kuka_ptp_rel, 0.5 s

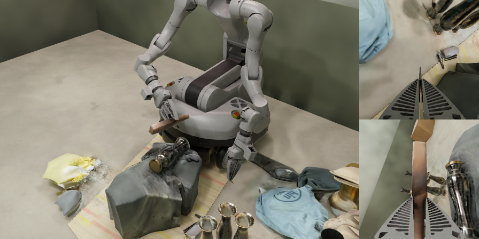R joints -37 -26 -26 -96 98 -49 -8, 514 123 469, 35 88 -34, 20 -42 -89, 27. L joints 54 -10 -45 -98 -70 65 55, 384 381 174, 34 -4 -94, 87 -36 33, 5. Camera 1588 1107 1470, -62 -55 -56, -66 75 0

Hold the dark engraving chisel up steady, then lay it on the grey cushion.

R: PTP_REL {A1 -0.17, A2 -0.79, A3 -0.89, A4 -4.05, A5 -2.60, A6 0.52, A7 -4.43}
R: GRIP(0.0)
L: PTP_REL {A1 2.74, A2 -0.50, A3 1.68, A4 -4.26, A5 -6.16, A6 -2.57, A7 1.67}
L: GRIP(1.6)
